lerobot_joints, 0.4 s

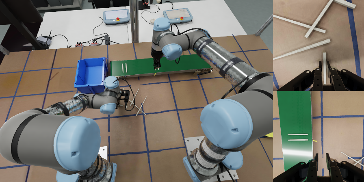R joints 103 -74 88 -106 -91 104, 564 -113 212, 0 -1 -100, -100 0 0, 22. L joints -102 -103 -130 -36 91 90, 401 165 18, 0 -1 -100, -98 19 0, 16. Camera 9 54 946, 46 -3 -89, -10 -100 -2
{"right_j1.pos": 103.1, "right_j2.pos": -73.7, "right_j3.pos": 88.2, "right_j4.pos": -106.4, "right_j5.pos": -91.3, "right_j6.pos": 104.2, "right_grip.pos": 25, "left_j1.pos": -101.7, "left_j2.pos": -103.2, "left_j3.pos": -130.1, "left_j4.pos": -35.8, "left_j5.pos": 91.5, "left_j6.pos": 90.2, "left_grip.pos": 18}

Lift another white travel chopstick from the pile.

{"right_j1.pos": 103.1, "right_j2.pos": -73.7, "right_j3.pos": 88.2, "right_j4.pos": -106.4, "right_j5.pos": -91.3, "right_j6.pos": 104.2, "right_grip.pos": 25, "left_j1.pos": -101.7, "left_j2.pos": -103.7, "left_j3.pos": -130.3, "left_j4.pos": -35.3, "left_j5.pos": 91.5, "left_j6.pos": 90.2, "left_grip.pos": 18}
